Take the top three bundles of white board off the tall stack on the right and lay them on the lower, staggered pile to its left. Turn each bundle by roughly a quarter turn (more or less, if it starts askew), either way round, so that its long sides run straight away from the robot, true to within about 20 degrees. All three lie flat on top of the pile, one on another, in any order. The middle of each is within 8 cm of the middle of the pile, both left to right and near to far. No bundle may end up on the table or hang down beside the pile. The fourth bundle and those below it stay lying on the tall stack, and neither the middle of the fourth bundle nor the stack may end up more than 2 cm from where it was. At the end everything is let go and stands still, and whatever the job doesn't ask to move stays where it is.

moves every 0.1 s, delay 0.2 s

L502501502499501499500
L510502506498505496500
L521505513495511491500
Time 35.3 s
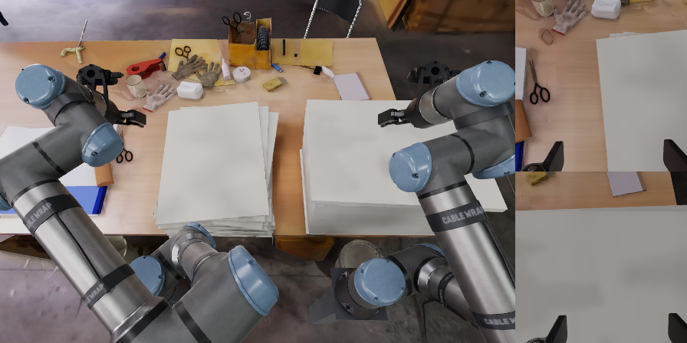C558 R590651382499588548600502499088 L404651385501588548600499499088

L536506521493518485500
L551508528490524479500
L567509534487530473500
L581508538485535467500
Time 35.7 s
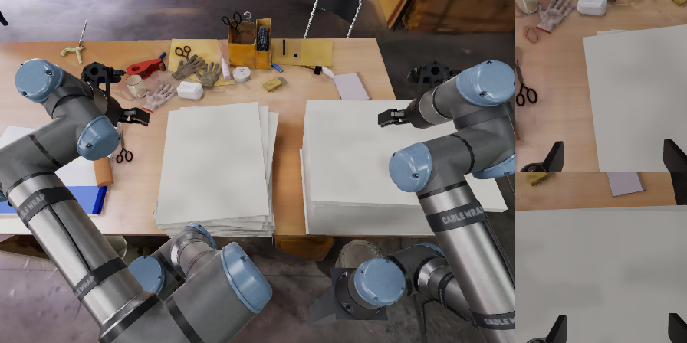C558 R590651382499588548600502499088 L408653388510589544599493492088

L594506541483538462500
L605504543481539458500
L613502545479538454500
L619501546477535453500
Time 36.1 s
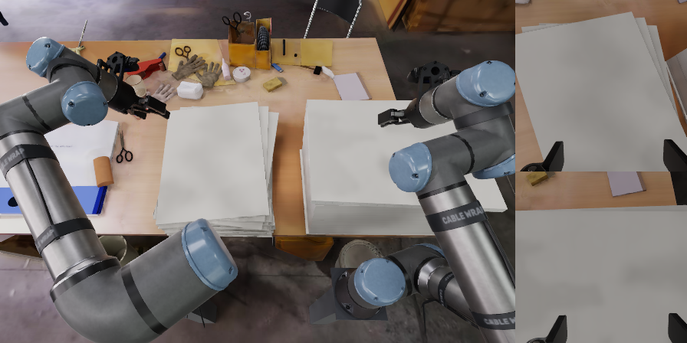C558 R590651382499588548600502499088 L426655396543586526588466468088

L624502548475531452500
L595502537480522464500
L597506538478519466500
L599512539477516468500
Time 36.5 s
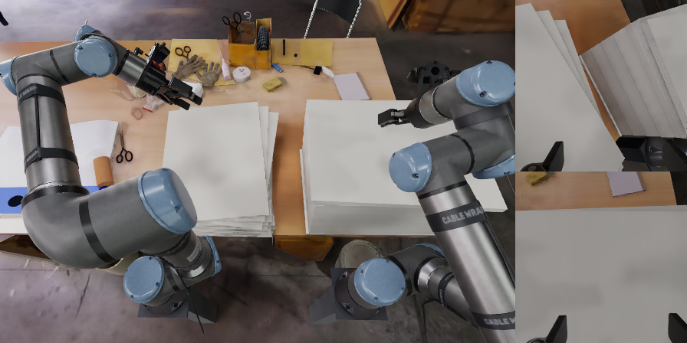C558 R590651382499588548600502499088 L454655407576565493555430455088

L609519542474514468500
L616528544472511469500
L591524534478507477500
L590531532478505481500
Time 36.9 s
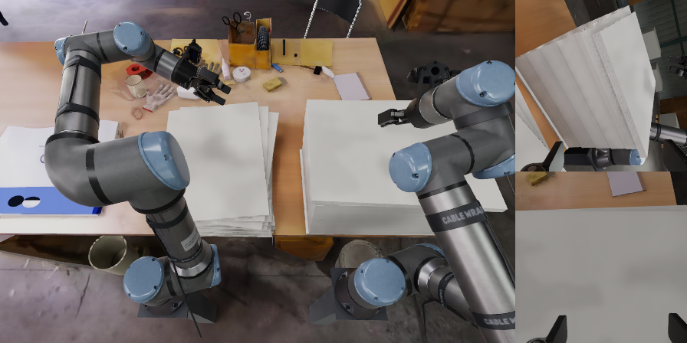C558 R590651382499588548600502499088 L478658416588538471527410465088

L587536528479503485500
L587542525479502487500
L583544521480501490500
L571541516483500493500
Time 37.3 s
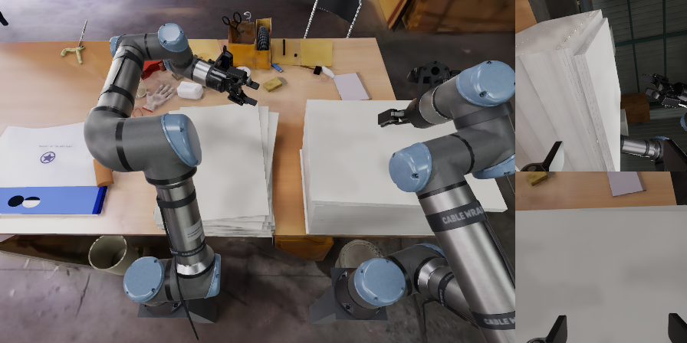C558 R590651382499588548600502499088 L500664424591515461508402482088

L554533511487500496500
L535523507491500497500
L521514504495500499500
L511508502
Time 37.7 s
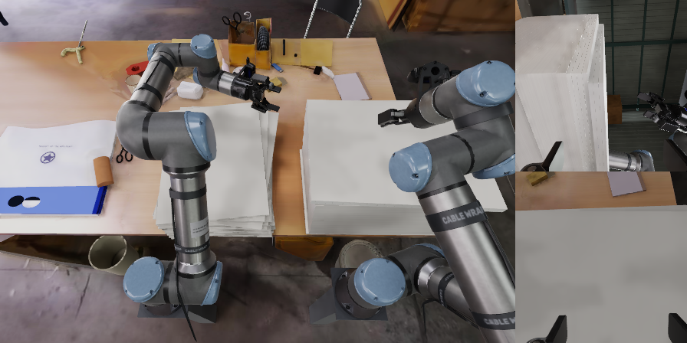C558 R590651382499588548600502499088 L518674428591502459501400497088

L506504502
L503502501
L502501501
hold
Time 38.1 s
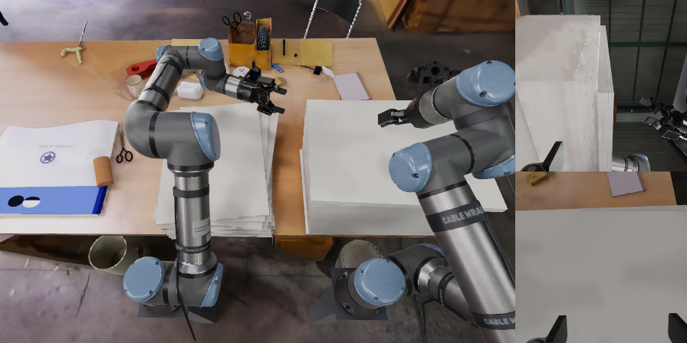C558 R590651382499588548600502499088 L521676429591500459500400500088

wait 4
R502500502499500500500
R509500509495500499500
R520500519490500497500
R534502531485500497500
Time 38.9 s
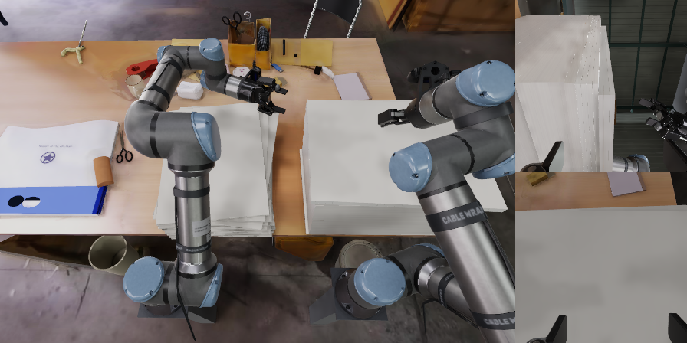C558 R591651382499588547600502499088 L522677429591500459500400500088

R552506542479500498500
R571513551475500500500
R591523556473500504500
R609534556473500509500
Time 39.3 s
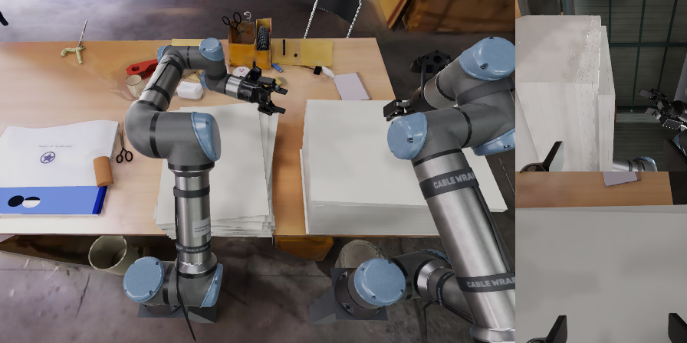C558 R598652389501593537600499499088 L522677429591500459500400500088

R590530542479500509500
R599538536481501512500
R604543528484501514500
R608548522486502515500
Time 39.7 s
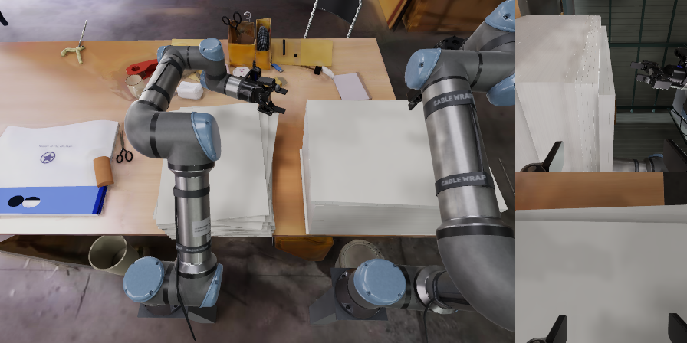C558 R619658402497599516600504499088 L522677429591500459500400500088

R603548515488502515500
R583540508492502513500
R557528503495502509500
R534517501497501505500
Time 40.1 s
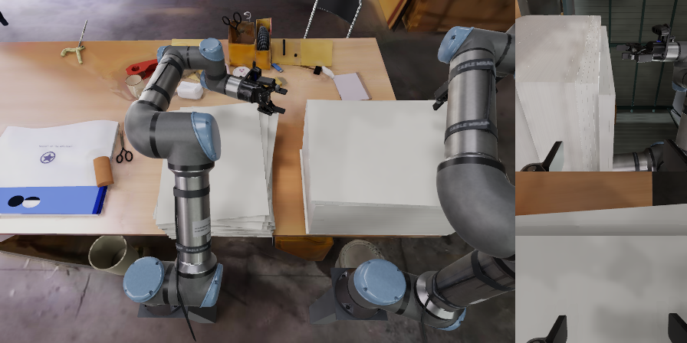C558 R644668408485599504599515497088 L522677429591500459500400500088

R518509500499501503500
R509505500
R505502500
R503501500
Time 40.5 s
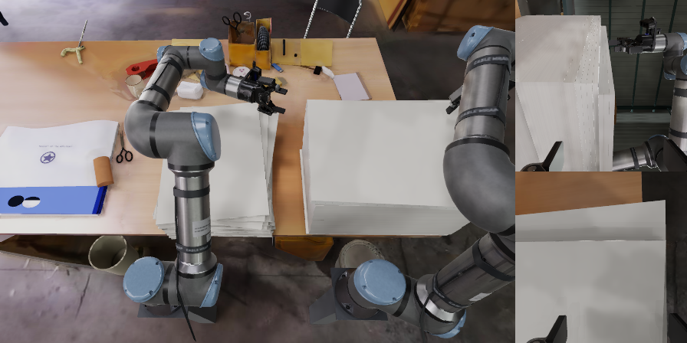C558 R654673408480598501598520495088 L522677429591500459500400500088

hold
hold
hold
hold
